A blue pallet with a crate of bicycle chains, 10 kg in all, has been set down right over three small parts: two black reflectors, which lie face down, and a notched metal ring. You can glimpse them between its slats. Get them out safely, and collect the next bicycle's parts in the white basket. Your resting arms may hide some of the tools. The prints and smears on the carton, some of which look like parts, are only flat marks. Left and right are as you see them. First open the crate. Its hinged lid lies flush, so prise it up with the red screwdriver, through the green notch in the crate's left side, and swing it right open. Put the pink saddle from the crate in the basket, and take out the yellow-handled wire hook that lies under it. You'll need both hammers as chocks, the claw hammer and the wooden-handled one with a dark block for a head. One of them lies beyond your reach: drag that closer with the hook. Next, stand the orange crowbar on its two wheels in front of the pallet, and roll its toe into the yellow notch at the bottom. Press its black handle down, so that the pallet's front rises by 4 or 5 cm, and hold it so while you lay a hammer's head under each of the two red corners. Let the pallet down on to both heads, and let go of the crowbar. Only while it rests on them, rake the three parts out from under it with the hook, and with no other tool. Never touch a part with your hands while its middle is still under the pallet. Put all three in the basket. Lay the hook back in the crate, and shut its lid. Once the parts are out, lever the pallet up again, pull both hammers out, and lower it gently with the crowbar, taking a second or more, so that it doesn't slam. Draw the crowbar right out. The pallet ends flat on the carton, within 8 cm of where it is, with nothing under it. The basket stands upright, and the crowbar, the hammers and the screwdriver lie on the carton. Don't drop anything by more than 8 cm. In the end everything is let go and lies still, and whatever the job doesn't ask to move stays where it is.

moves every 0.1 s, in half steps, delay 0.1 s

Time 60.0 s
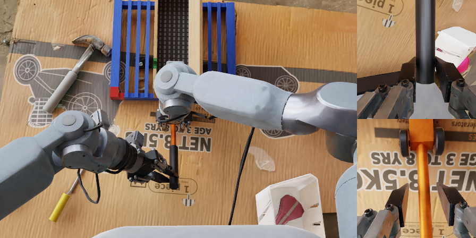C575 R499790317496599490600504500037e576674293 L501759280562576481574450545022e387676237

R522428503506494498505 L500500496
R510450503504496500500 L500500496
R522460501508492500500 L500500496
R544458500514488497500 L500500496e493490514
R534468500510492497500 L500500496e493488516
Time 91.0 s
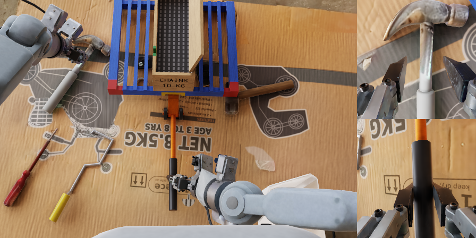C575 R497794286448581527583556494023e611683257 L431790373516595526586500449044e406662284

R529528485496500492490
R531528486496500492490
R531528486496500492490
R529528485496500492490
R529528485496500492490 L504514504500500502500
R529528483496500492490 L506524506
R531528486496500492490 L504530500
R529526485496500492490 L492522496
R529528485496500492490 L492518496
R529528485496500492490 L500516498
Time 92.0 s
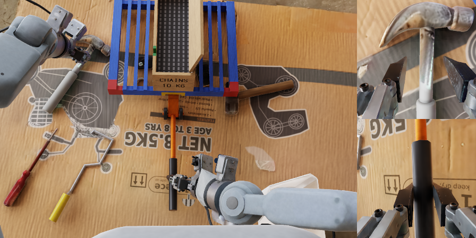C575 R497794286448581527583555494023e611683257 L433794375515595527586501449044e410664286

R529528485496500492490 L502520496
R531528486496500492490 L500520496
R531526486496500492490 L496520498
R529526485496500492490 L496520496e524506509
R529528485496500492490 L496514496498500502460
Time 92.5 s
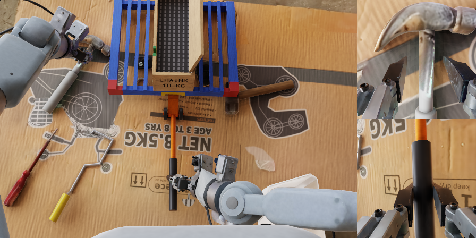C575 R497794286448581527583555494023e611683257 L434798375516595527586500449044e415667287

R529528485496500492490 L492504498498502502460
R529526483496500492490 L496498502500500500468
R531528486496500492490 L496498502500500500483
R529528485496500492490 L496498502500500500483
R529528485496500494490 L496498502500500500483
